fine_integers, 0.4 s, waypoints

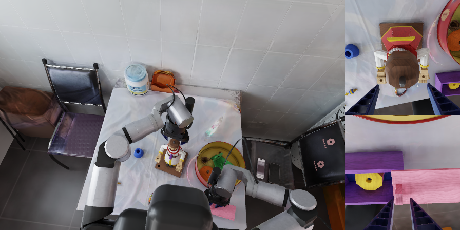R 189 -215 103, -17 2 -99, -17 -99 0, 25. L 438 13 277, 1 0 -100, -24 -97 0, 69. Camera 28 0 1264, 49 3 -87, 11 -99 2
18868,-21483,10339,-31085,2673,2626,2482,43808,1272,27722,31163,-3862,83,6924

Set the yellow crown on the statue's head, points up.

14890,-14434,12265,-31330,2744,664,5499,43805,1279,27730,31165,-3862,81,7032
